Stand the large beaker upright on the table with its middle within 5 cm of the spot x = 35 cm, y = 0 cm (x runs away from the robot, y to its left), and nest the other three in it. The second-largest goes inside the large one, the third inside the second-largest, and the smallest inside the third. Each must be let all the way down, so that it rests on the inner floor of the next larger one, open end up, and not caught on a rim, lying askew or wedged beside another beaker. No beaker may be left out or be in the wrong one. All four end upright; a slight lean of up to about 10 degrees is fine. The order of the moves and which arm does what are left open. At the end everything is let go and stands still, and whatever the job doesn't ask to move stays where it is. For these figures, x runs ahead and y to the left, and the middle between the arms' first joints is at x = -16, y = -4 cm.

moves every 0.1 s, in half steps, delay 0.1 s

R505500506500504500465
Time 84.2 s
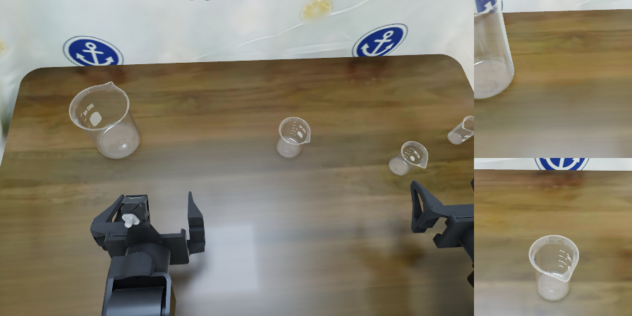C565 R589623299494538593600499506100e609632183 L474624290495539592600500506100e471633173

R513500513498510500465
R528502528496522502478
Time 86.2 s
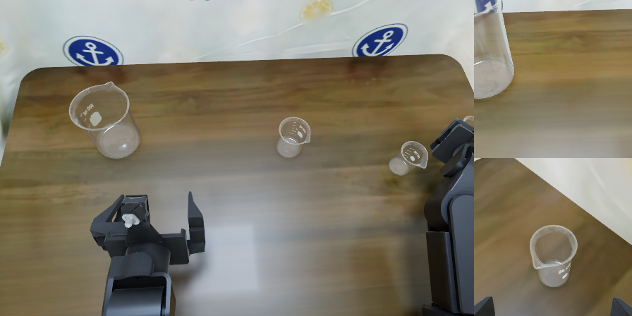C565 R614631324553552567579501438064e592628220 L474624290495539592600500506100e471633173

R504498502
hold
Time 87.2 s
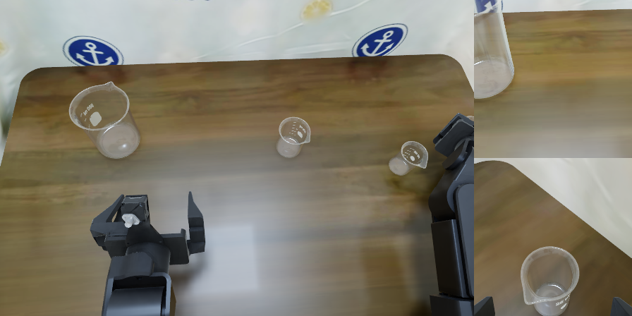C565 R620635331553550569579500439064e596626224 L474624290495539592600500506100e471633173

R524512528e520484528
R512506525
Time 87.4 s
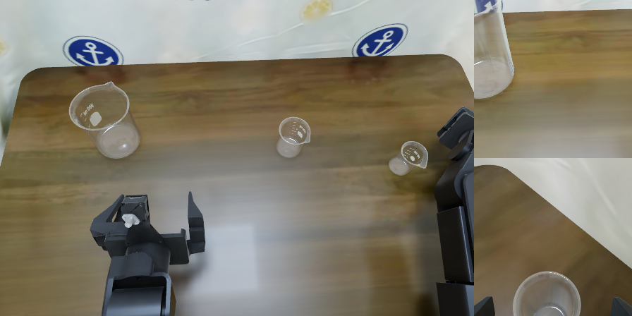C565 R624636334553551568579501438064e598624227 L474624290495539592600500506100e471633173

R493504515
R489504507
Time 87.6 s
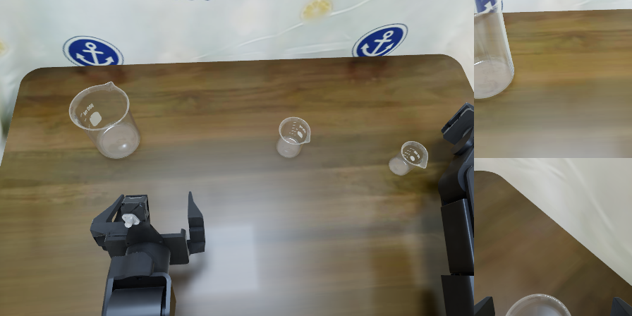C565 R625636336554551567578499438064e600623229 L474624290495539592600500506100e471633173

R490506499
R492506499
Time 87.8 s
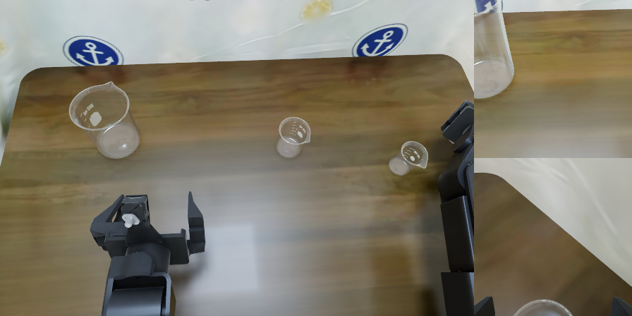C565 R625636337554551567578499438064e600623230 L474624290495539592600500506100e471633173

R490504499
R490504499
R492504499
R494504500
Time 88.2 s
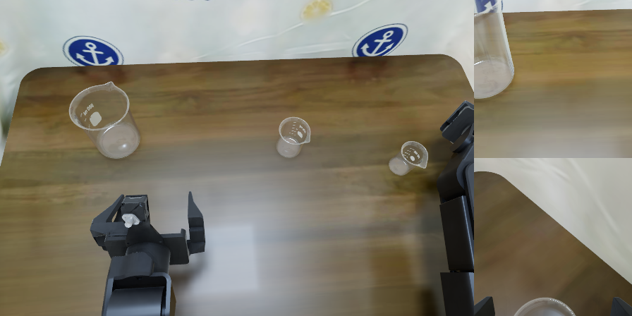C565 R625636337554551567578500438064e599623230 L474624290495539592600500506100e471633173

hold
hold
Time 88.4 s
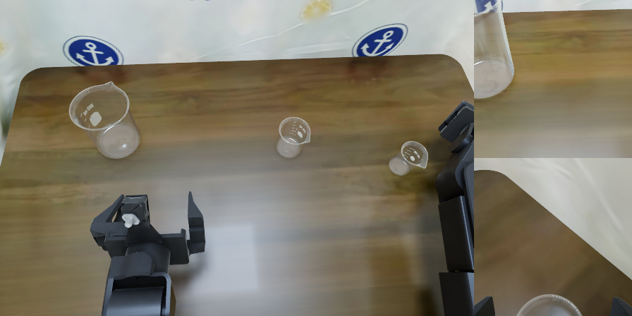C565 R624637337553551567578500438064e599623230 L474624290495539592600500506100e471633173

hold
R498500500502500500466
R500500500502500500466
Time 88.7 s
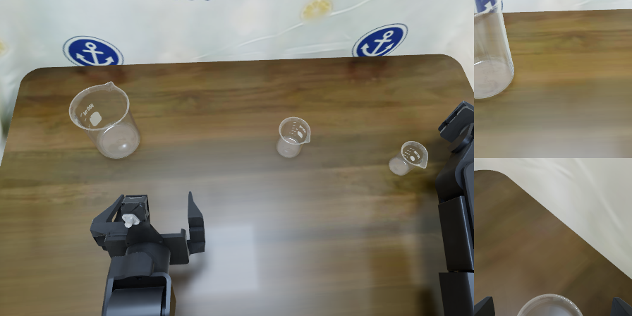C565 R624636337554551568579500438058e599623230 L474624290495539592600500506100e471633173

R498502498500500502479
R500500500500500500493
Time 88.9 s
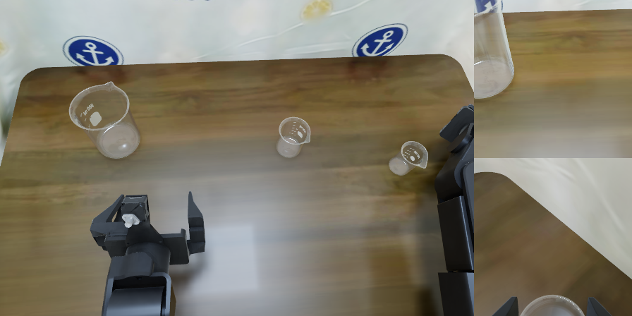C565 R624636337553550568579500438037e599623230 L474624290495539592600500506100e471633173

R500500500500500500493
R500500500500500500493
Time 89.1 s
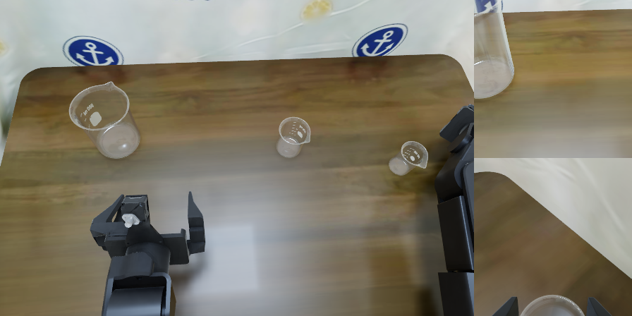C565 R624636337553550568579500438037e599623230 L474624290495539592600500506100e471633173

R500486498
R500470498
R493434491502492498490
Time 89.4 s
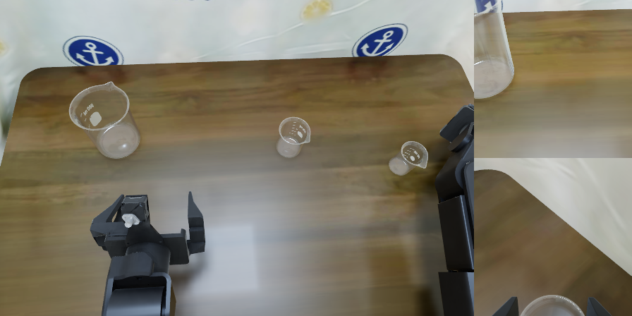C565 R624636337552552567579501438037e599623230 L474624290495539592600500506100e471633173

R487398487504486496490
R476380474510474495490
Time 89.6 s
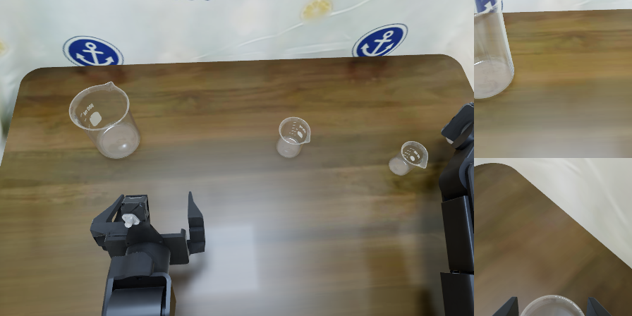C565 R621632336549555567581501441037e600623230 L474624290495539592600500506100e471633173

R473384462511466493490
R458408444510462495490
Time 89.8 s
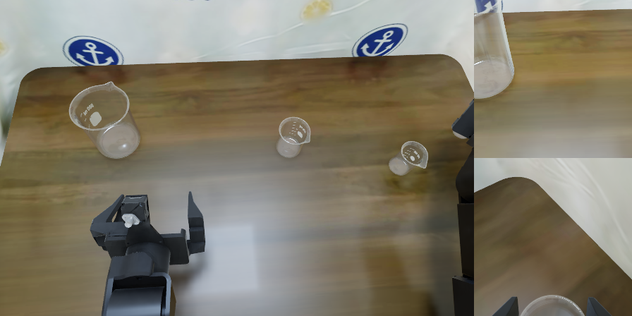C565 R617622333542555573587501450037e603624227 L474624290495539592600500506100e471633173

R449424440510462495490
R439442433508460495490
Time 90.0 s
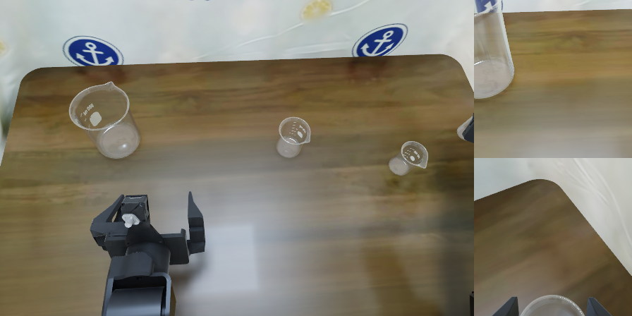C565 R613616328531554578593501462037e607625222 L474624290495539592600500506100e471633173

R435454431508458497490
R438472429506464496490
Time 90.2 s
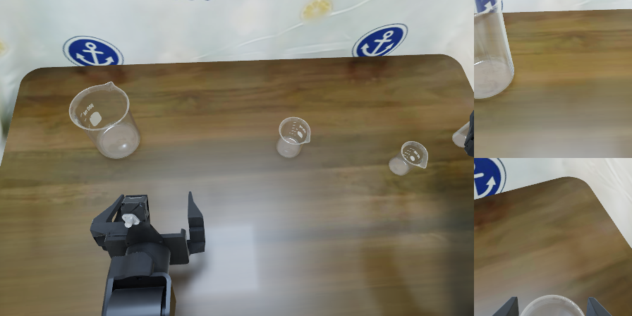C565 R605612322519553583597502477037e610627217 L474624290495539592600500506100e471633173

R438486429506468495490
R443502441504476496490
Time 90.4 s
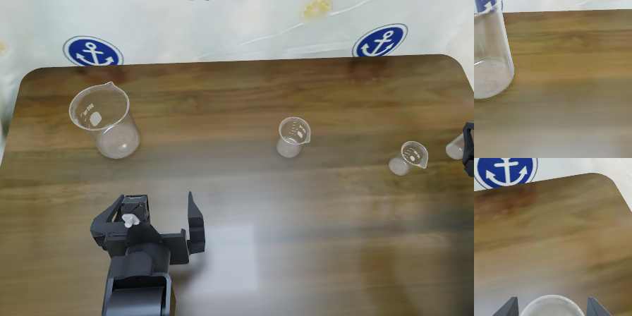C565 R599611316509552585599502489037e612628211 L474624290495539592600500506100e471633173

R454512450504484496490
R471510468504490498490
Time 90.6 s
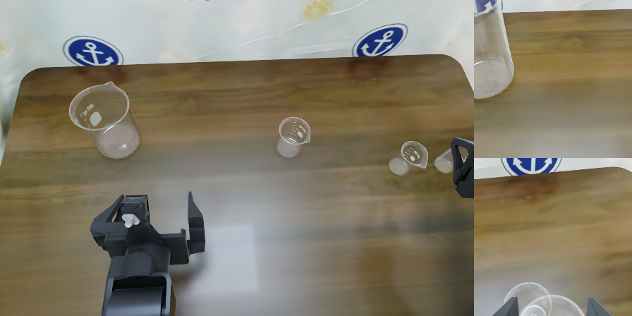C565 R594613310503551586600501496037e613629206 L474624290495539592600500506100e471633173

R478510476
R489502489
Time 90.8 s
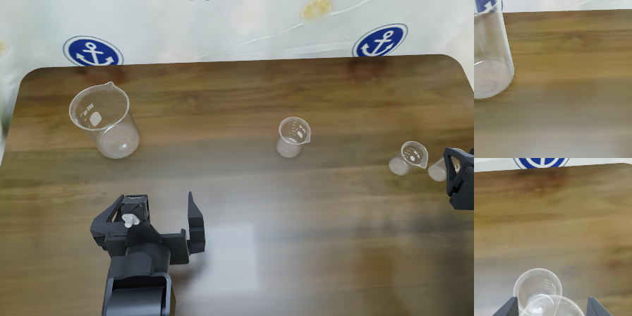C565 R592614308501551586600501498037e613630203 L474624290495539592600500506100e471633173

R491496493
R494492496
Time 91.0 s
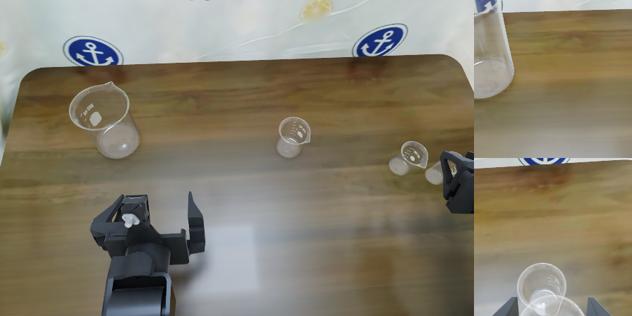C565 R591615307501551586600501499037e613630202 L474624290495539592600500506100e471633173

R494492498
R494492498
R494492496
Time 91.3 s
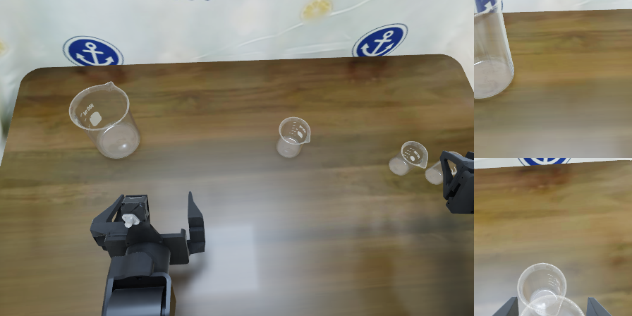C565 R591615307501551586600501499037e613630202 L474624290495539592600500506100e471633173

R496494496
R498498498
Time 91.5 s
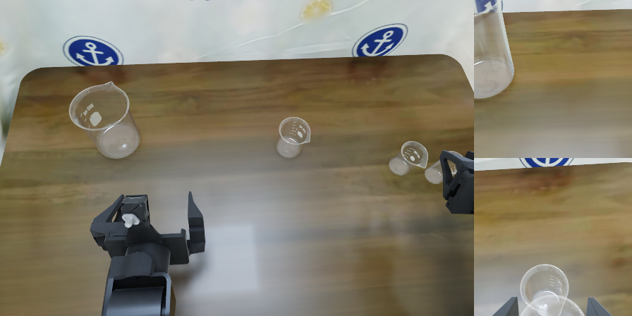C565 R591614307500550586600501499037e613630202 L474624290495539592600500506100e471633173

hold
hold
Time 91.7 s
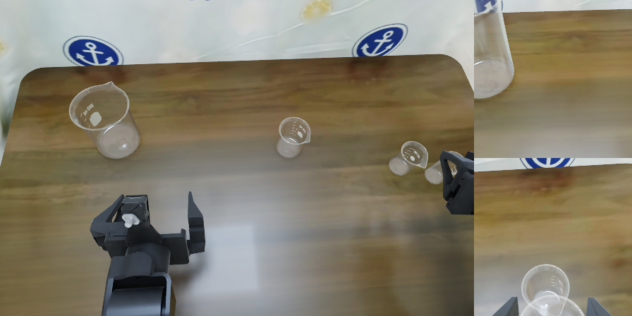C565 R590614307500550587600501499037e613630202 L474624290495539592600500506100e471633173

hold
R497500514
R494500530
R490508553
R492512576
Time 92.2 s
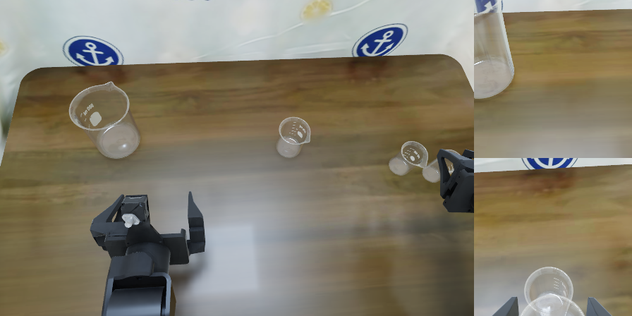C565 R589614309500550587600501500037e612630204 L474624290495539592600500506100e471633173

R495530564
R496546546
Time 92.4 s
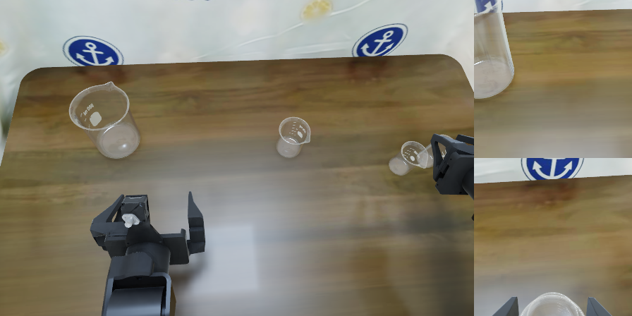C565 R588614316500548588600501500037e611629208 L474624290495539592600500506100e471633173

R498562522494500500490
R501572508494500500490
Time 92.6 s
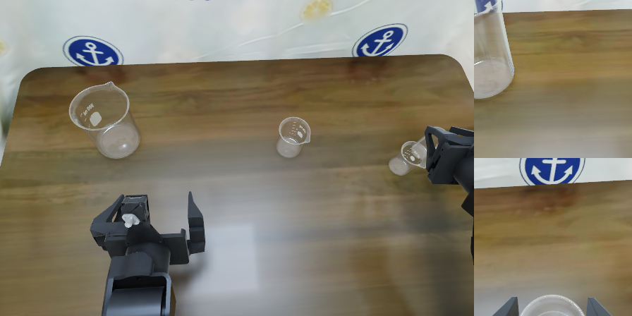C565 R588617319500548588600501499037e610629210 L474624290495539592600500506100e471633173

R504572502494500500490
R502578498492500501490
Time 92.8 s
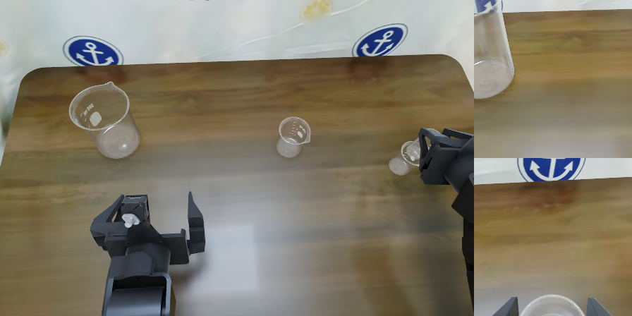C565 R588622320501547588600500499037e610629209 L474624290495539592600500506100e471633173

R502558500494502502490
R500542500494502500490
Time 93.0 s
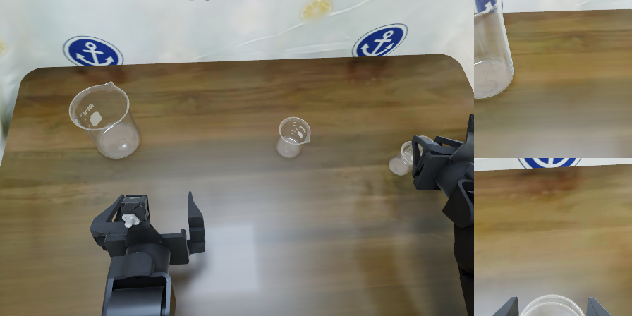C565 R588628320500548588600500499037e610629208 L474624290495539592600500506100e471633173

R502526500
R502518500
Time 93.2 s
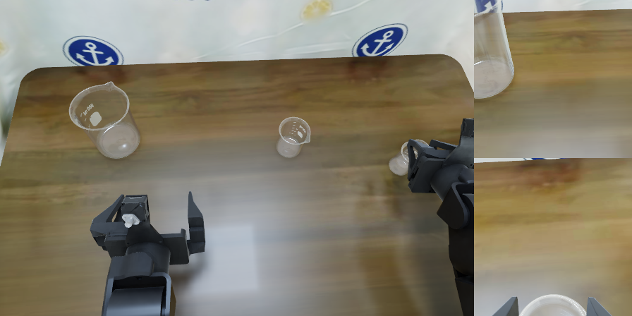C565 R588630320500549587600501499037e610630207 L474624290495539592600500506100e471633173

R504514500496500500540
R504514500496500500540
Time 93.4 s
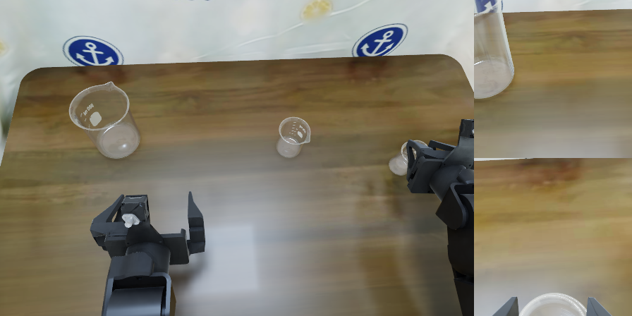C565 R588630320500549587600500499042e610630207 L474624290495539592600500506100e471633173

R506512500496500500537
R504510500498500500517
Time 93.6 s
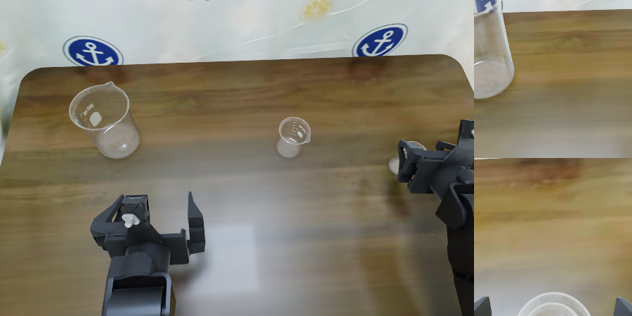C565 R588631320500549587600500499073e610630207 L474624290495539592600500506100e471633173

R504510498500500500505
R504514496
